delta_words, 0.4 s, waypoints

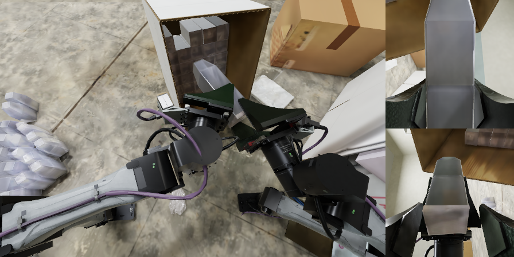R 117 323 168, -35 4 93, -4 100 -6, 80. L 85 320 216, 23 5 97, 5 -100 4, 49. Camera 728, 2 93 37, 100 -3 0

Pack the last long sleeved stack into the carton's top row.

R down 1 tipright 1 close 63 L right 7 down 5 away 3 tipaway 0 close 42
